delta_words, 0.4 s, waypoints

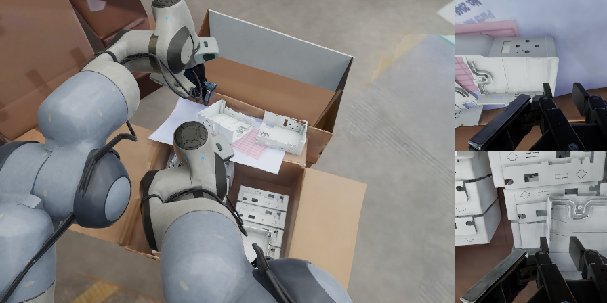R -70 924 337, 1 100 9, -96 -2 29, 30. L -80 866 582, 17 98 -12, -80 21 56, 31. Camera 1148, 0 91 42, 100 0 0

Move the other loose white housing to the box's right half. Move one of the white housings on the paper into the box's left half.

R right 6 down 65 away 5 tipnear 1 cw 1 tipright 1 close 1 L right 12 down 63 near 6 tipleft 1 open 1
